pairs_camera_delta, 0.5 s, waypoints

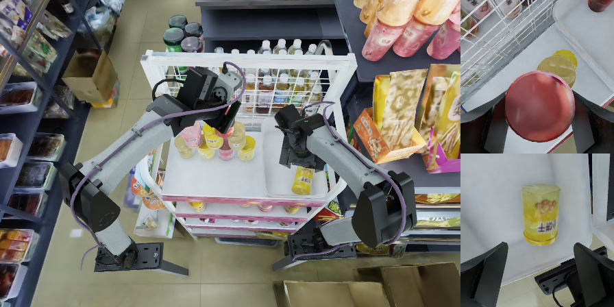R 237 41 837, 33 22 92, 92 15 -36, 79. L -18 -114 784, 53 -19 83, 72 62 -32, 63. Camera 896, -1 -46 -89

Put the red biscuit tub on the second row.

R: position x=+1 y=+3 z=+27 rotation rx=+2.5 ry=-1.2 rz=+0.1 grip=-1 | L: position x=+0 y=-4 z=-1 rotation rx=+0.3 ry=+0.5 rz=+0.2 grip=-10
